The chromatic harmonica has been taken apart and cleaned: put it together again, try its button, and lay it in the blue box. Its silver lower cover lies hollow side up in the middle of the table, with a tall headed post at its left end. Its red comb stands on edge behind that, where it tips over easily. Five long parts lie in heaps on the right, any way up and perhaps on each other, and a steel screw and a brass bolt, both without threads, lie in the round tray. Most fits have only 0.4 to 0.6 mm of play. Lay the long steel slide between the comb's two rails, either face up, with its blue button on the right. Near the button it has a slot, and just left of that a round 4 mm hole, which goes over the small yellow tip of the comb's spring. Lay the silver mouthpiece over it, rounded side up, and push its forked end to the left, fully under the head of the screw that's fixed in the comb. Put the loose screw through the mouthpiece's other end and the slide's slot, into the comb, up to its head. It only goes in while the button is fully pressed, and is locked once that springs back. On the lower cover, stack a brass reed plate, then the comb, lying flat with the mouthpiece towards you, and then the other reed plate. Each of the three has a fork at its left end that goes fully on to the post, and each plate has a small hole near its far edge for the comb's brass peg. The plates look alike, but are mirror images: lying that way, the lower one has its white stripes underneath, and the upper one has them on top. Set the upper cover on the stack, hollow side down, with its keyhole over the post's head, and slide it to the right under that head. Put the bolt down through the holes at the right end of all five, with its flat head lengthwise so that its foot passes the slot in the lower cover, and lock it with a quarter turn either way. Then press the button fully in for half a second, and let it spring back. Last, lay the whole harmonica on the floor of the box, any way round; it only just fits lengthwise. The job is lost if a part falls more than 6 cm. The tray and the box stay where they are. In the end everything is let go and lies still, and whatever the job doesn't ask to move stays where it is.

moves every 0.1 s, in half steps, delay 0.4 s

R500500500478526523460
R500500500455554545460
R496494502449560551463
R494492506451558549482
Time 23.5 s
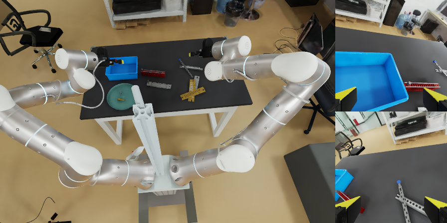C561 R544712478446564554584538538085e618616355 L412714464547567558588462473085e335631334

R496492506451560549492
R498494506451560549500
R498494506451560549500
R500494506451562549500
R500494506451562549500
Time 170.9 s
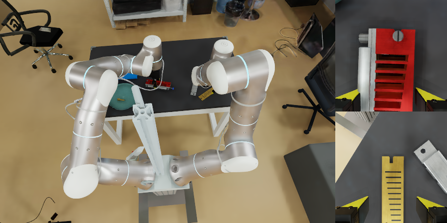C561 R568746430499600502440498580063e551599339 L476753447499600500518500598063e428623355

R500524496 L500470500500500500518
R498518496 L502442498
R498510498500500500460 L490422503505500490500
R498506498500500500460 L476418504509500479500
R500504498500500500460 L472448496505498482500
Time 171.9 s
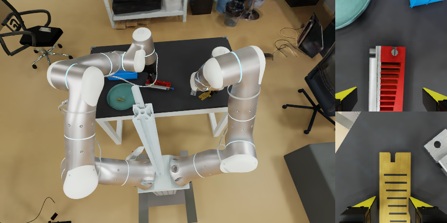C561 R568757429500600501441499580042e550604348 L471739448509600504519494598083e417614349

L429468481503498484500
L429468483503498484500
L427470483503498484500
L427470485505498484500
R500498496 L427472485505496484500
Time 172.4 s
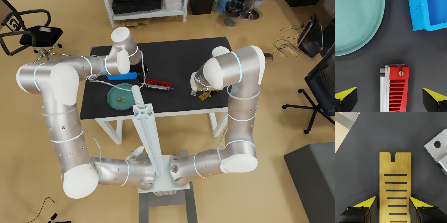C561 R567757429500600501440499580042e550604348 L456731444521597508519488597083e399608343

R502494496 L427474483503496482500
R502492496 L429474483503498482500e408504460
R502492500 L453482489503498488500
R500482500 L460484493505498484500
R500472500 L464484492507500480500
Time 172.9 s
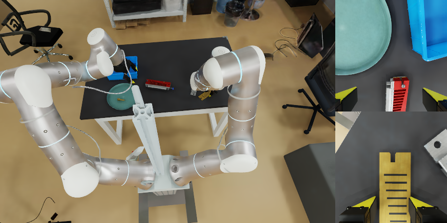C561 R567757429500600501440499580042e550604348 L440725441533594513517481597083e380605335

R498470504 L459488487505498480500
R500476504 L467492490503496484500
R500478502 L486496493501498492500
R500476502 L498498496
R500476502 L504498498
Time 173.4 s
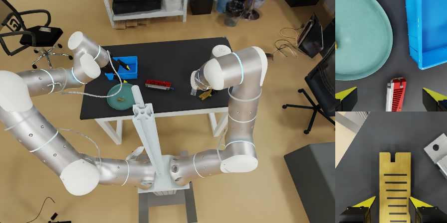C561 R568753428500600500440500580042e550602345 L428720440545588517514474596083e365607328

R500480502 L504498498
R500484502
R500484502
R500484502
R500484504
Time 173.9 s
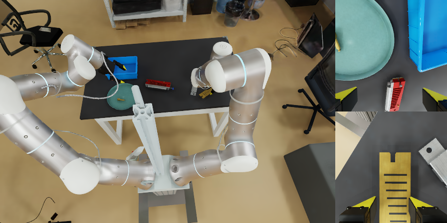C561 R568749429500600500440500580042e550600341 L425720439549585518512473596083e360608326

R498488504
R498492504
R500494504
R500496502
R500496502
